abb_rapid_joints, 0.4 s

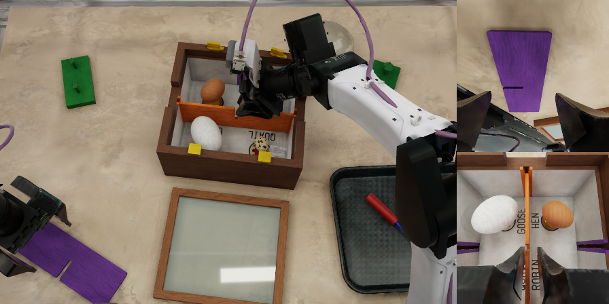R joints 22 120 91 -24 -46 -46, 426 -24 94, 11 81 -57, 99 -13 1, 17. L joints 16 77 44 -56 0 -41, 173 331 54, 0 0 -100, 85 -53 0, 90. Camera 0 2 855, 40 0 -92, -1 -100 0
T_ROB_R: MoveAbsJ [22.3,120.2,90.5,-24.4,-45.6,-45.8], vmax, fine, tool0;
T_ROB_R: g_MoveTo 17.3;
T_ROB_L: MoveAbsJ [16.4,77.2,43.7,-56.1,0.4,-41.3], vmax, fine, tool0;
T_ROB_L: g_MoveTo 89.9;

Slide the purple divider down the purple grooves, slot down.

T_ROB_R: MoveAbsJ [22.2,114.9,96.1,-34.8,-44.4,-43.9], vmax, fine, tool0;
T_ROB_R: g_MoveTo 18.3;
T_ROB_L: MoveAbsJ [15.9,80.3,39.8,-49.4,0.5,-41.8], vmax, fine, tool0;
T_ROB_L: g_MoveTo 90.2;
